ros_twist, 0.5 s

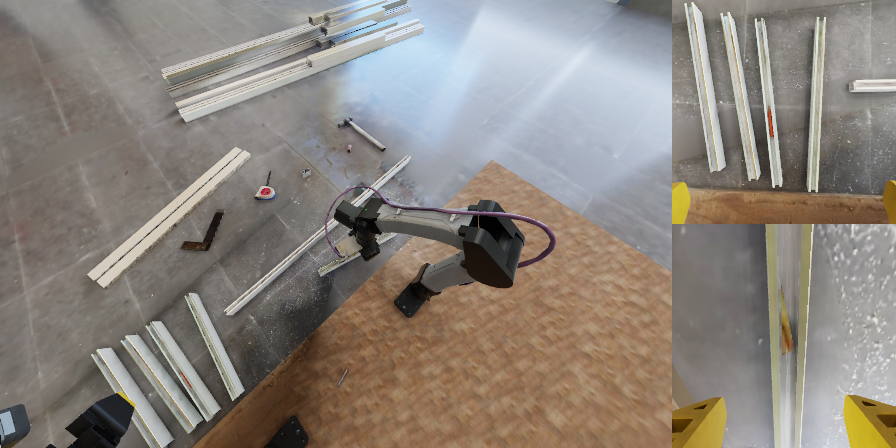R 235 -258 65, -2 -1 -100, 97 -23 -2, 57. L 272 356 325, 48 1 -88, 2 -100 0, 93. Camera 128 -32 729, 32 -30 -90, -68 -74 0

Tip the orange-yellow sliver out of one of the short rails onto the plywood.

right_twist: {linear: {x: 0.000, y: 0.001, z: -0.055}, angular: {x: 0.00, y: 0.00, z: 0.00}}
right_gripper: {position: 0.058}
left_twist: {linear: {x: 0.000, y: 0.000, z: 0.000}, angular: {x: 0.00, y: 0.00, z: 0.00}}
left_gripper: {position: 0.093}
